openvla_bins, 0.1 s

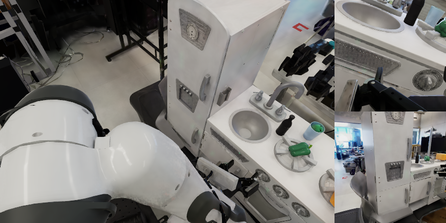R 274 197 762, 74 -36 57, 67 29 -69, 89. Camera 987, 0 -60 -80

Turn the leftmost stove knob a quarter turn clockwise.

done
